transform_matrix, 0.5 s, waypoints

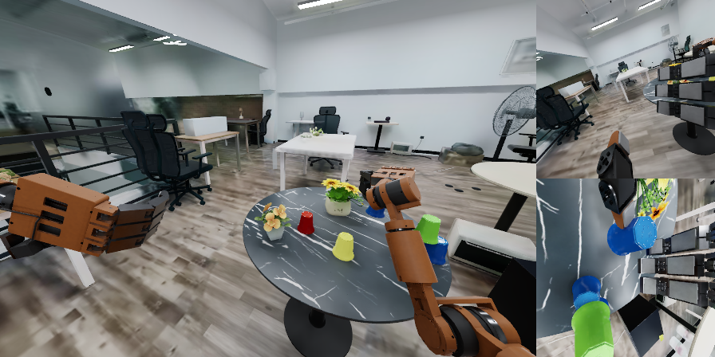R 755 -462 125, -5 9 -99, 7 99 8, 40, tips -132 -51 133, -151 -108 129, -114 -125 127, -92 -151 115. L 492 404 242, 94 27 -19, 32 -90 29, 87, tips -133 50 136, -179 148 125, -153 175 125, -127 201 113. Base. Camera 74 0 515, 92 1 -38, 1 -100 -1
right matrix: -0.996 0.073 -0.052 0.755 0.068 0.994 0.087 -0.462 0.058 0.083 -0.995 0.125; gripper: 0.040; thumb: -0.132 -0.051 0.133; index: -0.151 -0.108 0.129; middle: -0.114 -0.125 0.127; ring: -0.092 -0.151 0.115
left matrix: 0.097 0.318 0.943 0.492 0.335 -0.903 0.269 0.404 0.937 0.290 -0.194 0.242; gripper: 0.087; thumb: -0.133 0.050 0.136; index: -0.179 0.148 0.125; middle: -0.153 0.175 0.125; ring: -0.127 0.201 0.113
base: 0.000 0.000 0.000

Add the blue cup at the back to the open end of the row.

right matrix: -0.988 -0.113 -0.104 0.733 -0.129 0.978 0.163 -0.464 0.083 0.175 -0.981 0.096; gripper: 0.038; thumb: -0.133 -0.051 0.133; index: -0.151 -0.109 0.129
left matrix: 0.098 0.318 0.943 0.492 0.336 -0.903 0.269 0.404 0.937 0.290 -0.195 0.242; gripper: 0.086; thumb: -0.133 0.049 0.136; index: -0.180 0.148 0.125; middle: -0.154 0.176 0.125; ring: -0.128 0.201 0.113
base: 0.000 0.000 -0.001
